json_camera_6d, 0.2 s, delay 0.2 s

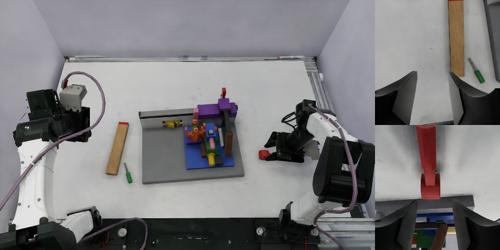R 293 97 991, -21 49 85, -9 85 -51, 48. L -329 19 866, 10 -15 98, 99 14 -8, 44. Camera 954, 0 -52 -86
{"right": {"position": [0.293, 0.097, 0.991], "rotation": [0.973, 0.184, 0.140, -0.087, 0.853, -0.514], "gripper": 0.048}, "left": {"position": [-0.329, 0.019, 0.866], "rotation": [0.126, -0.979, -0.158, 0.987, 0.139, -0.078], "gripper": 0.044}}

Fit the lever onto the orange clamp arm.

{"right": {"position": [0.291, 0.105, 1.012], "rotation": [0.974, 0.178, 0.143, -0.079, 0.848, -0.524], "gripper": 0.048}, "left": {"position": [-0.329, 0.019, 0.866], "rotation": [0.126, -0.979, -0.158, 0.987, 0.139, -0.078], "gripper": 0.044}}
